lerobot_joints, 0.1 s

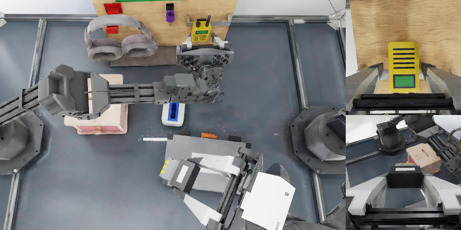R joints 40 -4 12 -72 66 90, -131 -36 348, 41 84 -35, 90 -44 0, 46. L joints 8 56 -43 77 82 78, 276 -98 140, 95 4 -30, -4 100 1, 60. Camera -163 -9 792, 30 -1 -96, 0 -100 1
{"right_j1.pos": 39.9, "right_j2.pos": -3.8, "right_j3.pos": 11.6, "right_j4.pos": -71.8, "right_j5.pos": 65.5, "right_j6.pos": 90.1, "right_grip.pos": 74, "left_j1.pos": 8.1, "left_j2.pos": 56.0, "left_j3.pos": -43.2, "left_j4.pos": 76.7, "left_j5.pos": 82.3, "left_j6.pos": 77.8, "left_grip.pos": 96}

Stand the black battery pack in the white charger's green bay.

{"right_j1.pos": 39.9, "right_j2.pos": -3.8, "right_j3.pos": 11.6, "right_j4.pos": -71.8, "right_j5.pos": 65.5, "right_j6.pos": 90.1, "right_grip.pos": 48, "left_j1.pos": 7.4, "left_j2.pos": 55.0, "left_j3.pos": -43.1, "left_j4.pos": 76.7, "left_j5.pos": 83.8, "left_j6.pos": 77.1, "left_grip.pos": 96}
